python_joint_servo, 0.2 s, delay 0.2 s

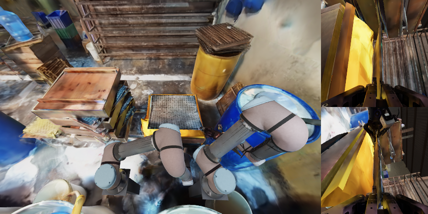R joints 30 -59 137 -96 -28 -62, 423 -325 754, 54 83 -15, 25 1 97, 9. L joints 5 -28 101 68 20 -227, 412 3 756, 91 34 -22, 24 1 97, 8. Camera -109 -3 1724, 62 4 -78, 4 -100 -2
right.servo_j([0.529, -1.025, 2.398, -1.674, -0.490, -1.088])
right.gripper.move(0.009)
left.servo_j([0.082, -0.496, 1.756, 1.184, 0.357, -3.958])
left.gripper.move(0.008)

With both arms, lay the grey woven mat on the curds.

right.servo_j([0.524, -1.015, 2.399, -1.676, -0.495, -1.092])
right.gripper.move(0.004)
left.servo_j([0.080, -0.493, 1.755, 1.181, 0.362, -3.954])
left.gripper.move(0.004)
